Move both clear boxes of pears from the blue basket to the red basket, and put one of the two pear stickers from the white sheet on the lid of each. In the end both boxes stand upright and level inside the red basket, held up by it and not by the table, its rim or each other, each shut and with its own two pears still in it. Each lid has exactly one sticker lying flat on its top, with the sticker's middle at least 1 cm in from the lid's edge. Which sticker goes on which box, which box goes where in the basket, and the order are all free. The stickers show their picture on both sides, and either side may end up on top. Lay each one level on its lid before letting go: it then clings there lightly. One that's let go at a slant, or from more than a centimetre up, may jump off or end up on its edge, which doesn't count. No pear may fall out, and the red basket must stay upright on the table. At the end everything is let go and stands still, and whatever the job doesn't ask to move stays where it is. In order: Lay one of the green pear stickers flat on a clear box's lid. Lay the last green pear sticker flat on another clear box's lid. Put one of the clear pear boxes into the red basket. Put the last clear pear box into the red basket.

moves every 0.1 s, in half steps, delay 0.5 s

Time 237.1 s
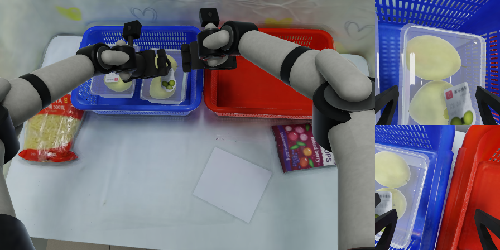C568 R500675370476589539597520515088e544587290 L469682372537582543592463490088e422592289

L502504498
L504502500
hold
hold
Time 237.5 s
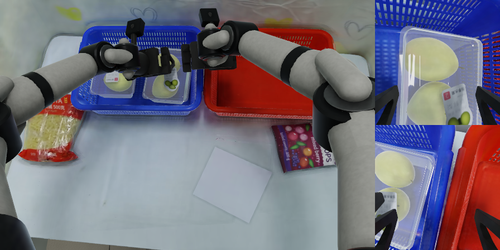C568 R500675370476589539597520515088e544587290 L471681372538581544592462490088e423592290

hold
hold
hold
hold
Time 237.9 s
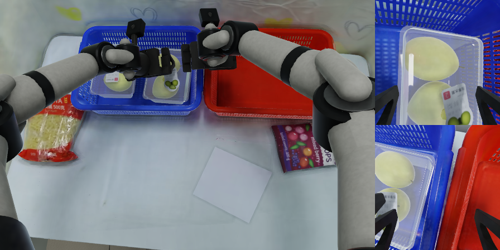C568 R500675370476589539597520515088e544587290 L471681372538582544592463490088e424591290

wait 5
R502508498500508502500 L498498502500504500500
R506516496500516504500 L494496506500506500500
R512530493498510502500 L492496504
R512532499 L490500503
R514536499500502500500 L492504500
R513544489500504498500 L490506501
R505538490500504496500 L492516500
R499532490498506494500 L492524500
R494526494 L496530498
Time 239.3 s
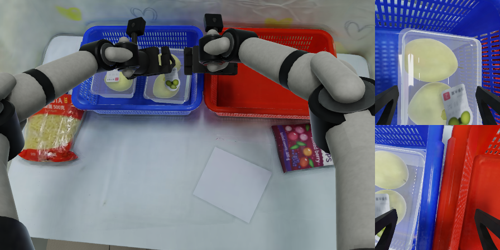C568 R502678369478589540598521507088e544588290 L472681373540581543592462488088e425591290

R490518497 L498528498e514508505
R492508502 L502516500e514502505
R494508498 L502508498
R484506497 L506504498
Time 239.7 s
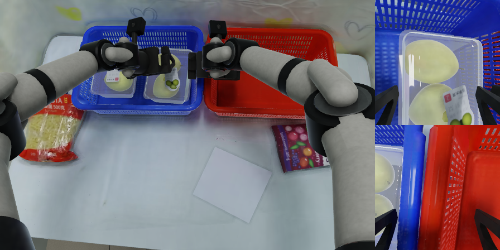C568 R504685369481589541598519504088e543591290 L471682373540581543592462488088e426592291

R476504497 L510504497
R470502498 L512502497
R466502496 L518500497
R470502494 L516500495
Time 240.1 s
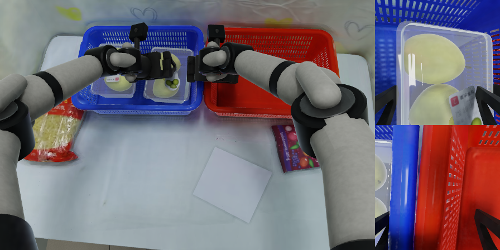C568 R504688369484590541598517502088e540593291 L472686373540581543592462487088e428593291

R471502492498496504500 L518500495
R473496490498496506500 L520492495
R473488490498496506500 L518486493
R473480492498494506500 L519478491498504496500
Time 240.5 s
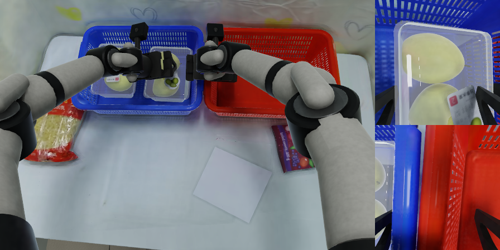C568 R504688370485589542599516501088e538593291 L472686373538582544592464488089e428594292

R476472497498492508500 L520470495498506494500
R476468497499492510500 L520462495498508494500
R476466495499492512500 L520460495500508492500
R476478495499492510500e518494499 L518472495500506494500
